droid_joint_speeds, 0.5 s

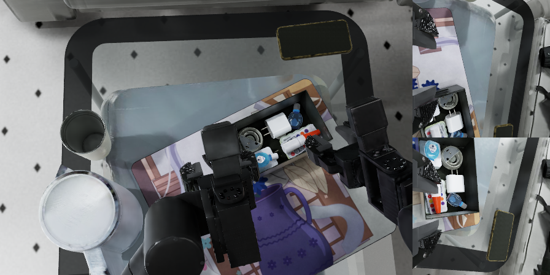R joints 5 -27 2 -128 -34 76 -5, 416 -228 131, 57 19 -80, 32 -95 1, 39. L joints -3 1 -38 -117 65 47 89, 365 -13 168, 54 9 -84, 19 -98 1, 55. Camera 187 10 1065, 24 -1 -97, -4 -100 0

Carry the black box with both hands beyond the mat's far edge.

[-0.42, -0.10, 0.25, 0.40, -0.12, 0.03, 0.02, 0.54, -0.39, 0.00, -0.31, 0.56, 0.14, -0.54, -0.04, 0.32]
